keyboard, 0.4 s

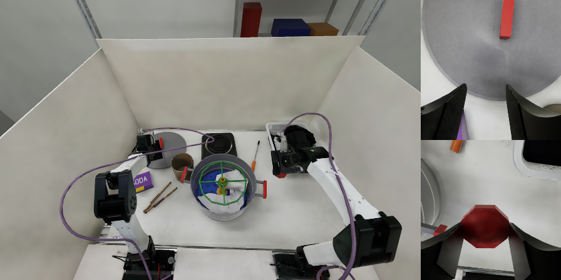R 304 684 401, -6 88 47, 99 1 10, 56. L -331 774 562, -16 68 72, 97 -2 24, 49. Camera 873, -2 76 65, 100 2 0

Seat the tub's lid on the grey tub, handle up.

R> a40 r24 s7 q11 x17 L> d7 f3 w37 i6 e2 j2
